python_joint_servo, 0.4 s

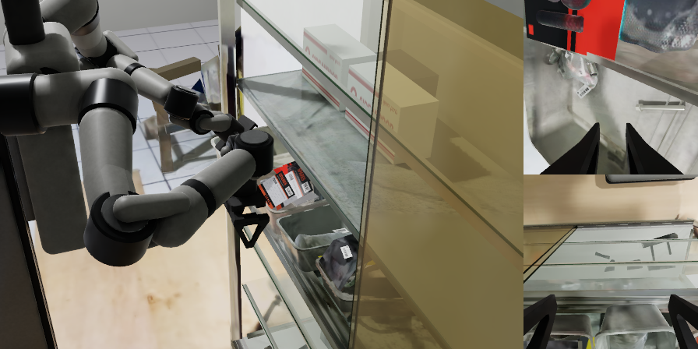R joints -3 74 -6 -141 -25 -50 -92, 306 -194 138, 0 -3 -100, 4 100 -3, 89. L joints -24 48 -59 -130 -27 70 -23, 448 118 96, 63 0 -78, -76 -19 -62, 21. Camera -1 -1148 892, 29 80 -53, 94 -34 0
right.servo_j([-0.048, 1.294, -0.099, -2.465, -0.428, -0.870, -1.613])
right.gripper.move(0.089)
left.servo_j([-0.423, 0.845, -1.037, -2.274, -0.470, 1.219, -0.398])
left.gripper.move(0.021)

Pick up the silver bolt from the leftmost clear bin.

left.servo_j([-0.365, 0.725, -0.855, -2.121, -0.383, 1.274, -0.438])
left.gripper.move(0.022)
